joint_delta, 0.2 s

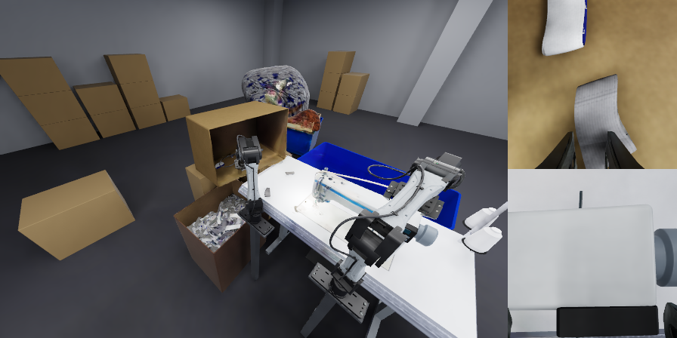R joints -12 77 98 -83 -6 -11, 277 -271 313, 49 0 -87, 1 -100 0, 98. L joints 58 106 62 -10 0 0, 237 611 47, 30 49 -82, 85 -53 0, 22. Camera -417 -184 792, 56 57 -60, 71 -70 0

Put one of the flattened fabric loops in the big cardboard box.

L500502505493499500541
